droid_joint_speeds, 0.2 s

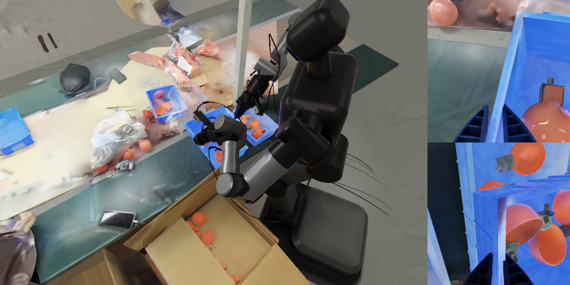R joints -52 -75 75 -136 142 -44 34, 303 -101 164, 29 45 -84, 47 70 54, 9. L joints -33 41 -49 -121 -171 -80 -137, 431 104 163, 66 -10 -74, -30 -94 -14, 13. Camera 49 744 1148, 24 -54 -81, -91 -41 0

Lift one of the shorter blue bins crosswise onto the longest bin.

[0.04, 0.01, 0.01, 0.02, 0.05, 0.02, 0.00, 1.00, 0.01, -0.01, -0.02, 0.01, -0.03, 0.01, -0.01, 1.00]
